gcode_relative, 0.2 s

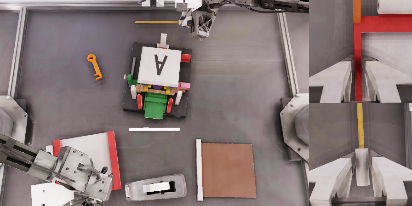R 339 -101 47, 17 48 -86, 99 -6 16, 15. L -175 204 45, -7 43 -90, 99 16 0, 8. Camera -161 14 798, 30 -2 -96, -1 -100 1

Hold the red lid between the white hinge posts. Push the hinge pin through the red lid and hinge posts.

T1 G91 G1 X-3.2 Y-4.6 Z16.5 A0.4 B1.1 C-0.6 S0.0
T2 G91 G1 X2.5 Y0.3 Z11.8 A0.3 B-1.4 C6.0 S0.0
